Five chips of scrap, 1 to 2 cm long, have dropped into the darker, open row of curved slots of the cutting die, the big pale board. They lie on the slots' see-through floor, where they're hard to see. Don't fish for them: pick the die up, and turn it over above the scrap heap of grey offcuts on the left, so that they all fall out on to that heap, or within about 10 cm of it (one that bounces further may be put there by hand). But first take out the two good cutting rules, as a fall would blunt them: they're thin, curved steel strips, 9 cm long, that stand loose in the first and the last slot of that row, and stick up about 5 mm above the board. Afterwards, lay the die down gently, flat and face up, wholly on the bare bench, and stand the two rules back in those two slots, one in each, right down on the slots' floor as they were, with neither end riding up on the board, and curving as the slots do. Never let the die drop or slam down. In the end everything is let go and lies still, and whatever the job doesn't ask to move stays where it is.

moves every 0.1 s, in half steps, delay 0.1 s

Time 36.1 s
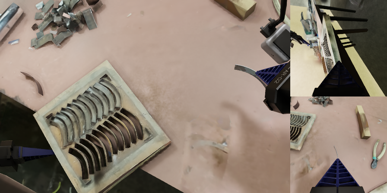C568 R525646308449571549569499572002e558587209 L414672278589545507456589495000e325601226

L558496536502516516500
L564494539503520518500
L567494541503522520500
L567492541503520522500
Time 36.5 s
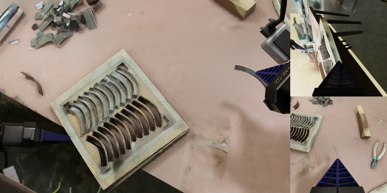C568 R525646308449571549569499572002e558587209 L425672285583555497445583500000e325595250

L567492541506518523500
L567494541505514521500
L567496545505512518500
L559496542506508513500
